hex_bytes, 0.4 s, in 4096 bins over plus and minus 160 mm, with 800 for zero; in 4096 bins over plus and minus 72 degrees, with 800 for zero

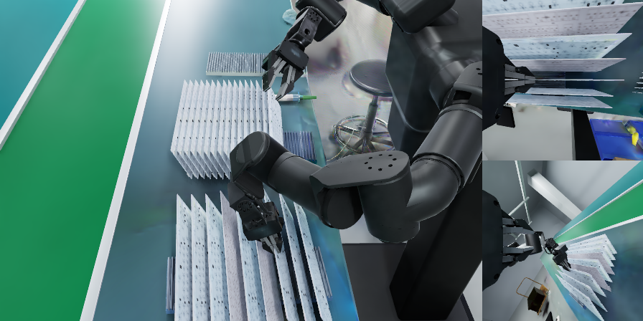R 80 596 896, -36 30 -88, 81 56 -15, 29. L 80 859 649, 36 93 3, 93 -36 9, 3. Camera 983, 0 67 74, 100 0 0

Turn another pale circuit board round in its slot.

800800800800800800B7E7F680481B800800800FFF
